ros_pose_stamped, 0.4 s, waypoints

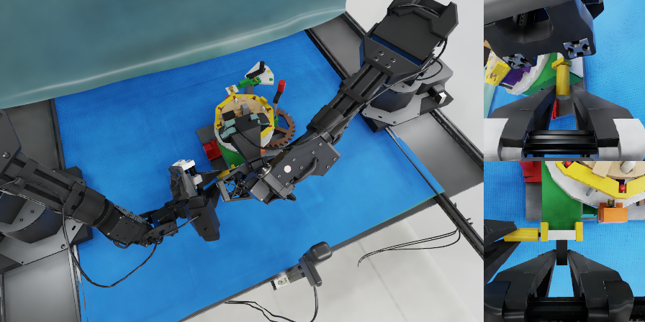R -105 16 84, 49 -1 -87, 2 -100 2, 11. L -83 74 76, 38 -86 -34, -70 -3 -71, 13. Camera -331 135 646, 42 -20 -89, -39 -92 2
right_pose: {position: {x: -0.1048, y: 0.0155, z: 0.0844}, orientation: {x: 0.967, y: 0.015, z: 0.254, w: 0.008}}
right_gripper: {position: 0.0111}
left_pose: {position: {x: -0.0825, y: 0.0737, z: 0.0759}, orientation: {x: 0.439, y: -0.691, z: 0.567, w: 0.086}}
left_gripper: {position: 0.0129}

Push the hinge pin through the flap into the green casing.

right_pose: {position: {x: -0.1048, y: 0.0155, z: 0.0844}, orientation: {x: 0.967, y: 0.014, z: 0.254, w: 0.008}}
right_gripper: {position: 0.0000}
left_pose: {position: {x: -0.0825, y: 0.0707, z: 0.0758}, orientation: {x: 0.439, y: -0.691, z: 0.567, w: 0.086}}
left_gripper: {position: 0.0000}
